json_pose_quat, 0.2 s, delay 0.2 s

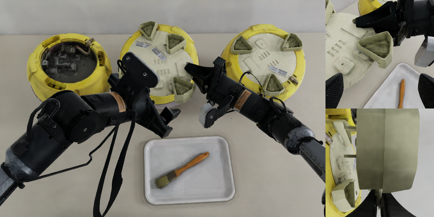R 380 -51 286, 61 79 -6, 7 2 100, 4. L 273 19 335, 48 -54 -69, -73 -68 2, 83. Camera -3 -11 863, 44 4 -90, 2 -100 -4
{"right": {"position": [0.380, -0.051, 0.286], "rotation": [0.209, 0.252, 0.682, 0.654], "gripper": 0.004}, "left": {"position": [0.273, 0.019, 0.335], "rotation": [0.165, 0.843, -0.365, 0.358], "gripper": 0.083}}

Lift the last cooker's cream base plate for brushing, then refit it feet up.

{"right": {"position": [0.363, -0.035, 0.289], "rotation": [0.209, 0.190, 0.702, 0.654], "gripper": 0.000}, "left": {"position": [0.282, 0.018, 0.335], "rotation": [0.174, 0.842, -0.351, 0.371], "gripper": 0.084}}
